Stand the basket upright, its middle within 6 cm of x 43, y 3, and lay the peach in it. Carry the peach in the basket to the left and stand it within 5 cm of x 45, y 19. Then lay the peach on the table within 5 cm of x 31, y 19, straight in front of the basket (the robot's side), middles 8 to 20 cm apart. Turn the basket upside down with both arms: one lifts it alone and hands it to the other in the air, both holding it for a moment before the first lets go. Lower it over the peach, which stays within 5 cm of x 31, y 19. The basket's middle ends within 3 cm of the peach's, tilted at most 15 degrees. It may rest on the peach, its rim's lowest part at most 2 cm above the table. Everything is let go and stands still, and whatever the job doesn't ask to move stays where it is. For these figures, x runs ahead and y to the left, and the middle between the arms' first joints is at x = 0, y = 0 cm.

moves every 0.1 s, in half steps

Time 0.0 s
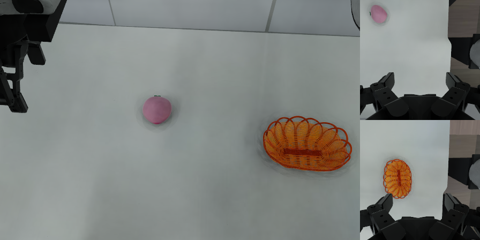C557 R565619338500600497490497401085e553532223 L440621349499600496491496400085e429532235

R500518514496500501460 L513518514499500494500
R499536529492502501460 L523536527500500490500
R497572557484504503460 L545570551498500478500
R495602580478504504460 L564602568497502470500
R493628601470506505470 L577630582494502464500
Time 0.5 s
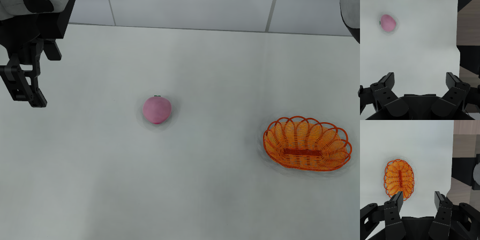C557 R565627343500600493490493401047e554529234 L446627356509600499492500400085e429529243

R491644615466508506480 L582646590492502463500
R488652624464508506490 L585652595491502461500
R487656630463508506500 L584650602491504461500
R487652628464508506500 L581646606494504463500
R487648626466508506500 L577642611494504466500
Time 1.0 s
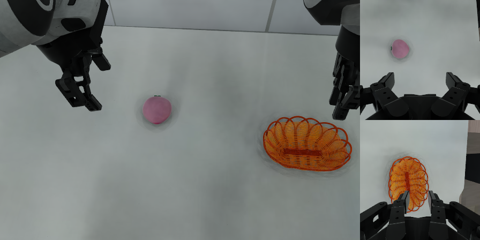C557 R565649359497597476488476404032e558526272 L461648369533594497492500400085e430525272

R487632614470508505500 L568630602495504472500
R486616600474508504500 L560618593496504476500
R486586575478508504500 L547592575499502482500
R487562557482506503500 L537572561500502486500
R488534535486504502500 L525546540500502490500
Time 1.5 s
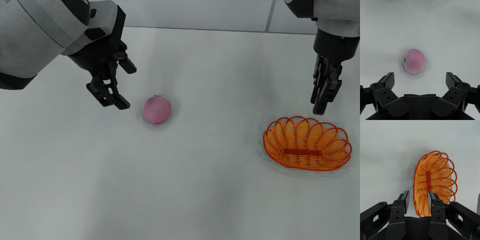C557 R565670376495593464485463408032e561538302 L471667384548588496491500400085e439531300

R489516520490504502500 L516526526499502494500
R487504508492504501500 L511514514
R488500502494504501500 L507508507
R488502500494504501500 L507508503
R488502498494502503500 L506508501
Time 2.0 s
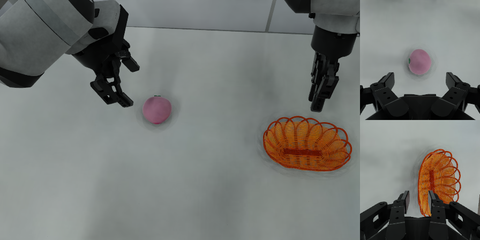C557 R564670378494592462485462409032e561540305 L472669386549587496491500400085e440533304

R490504500 L506508499
R494506501 L504508499
R498504500 L504506501
R500504500 L502502502
R502500500
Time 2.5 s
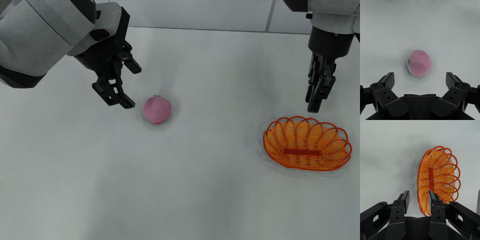C557 R563671378493591460485460410032e561541307 L473670386550587495490499400085e441534305

hold
hold
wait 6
R500518490 L512516498
R499536482 L524534498
R498554476 L538560498
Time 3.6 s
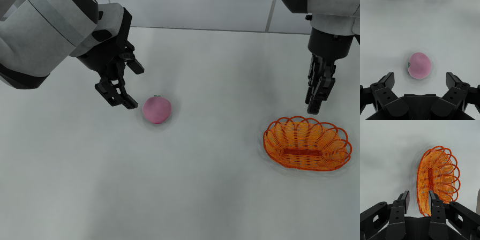C557 R563672377493591459485459410032e561542307 L475671385551586494490499400085e442534307

R497568472 L546584498
R498572474 L541590503
R496570476 L536588508503500506500
R497558482 L524572512503500506500
R498548486 L519558515505500507500
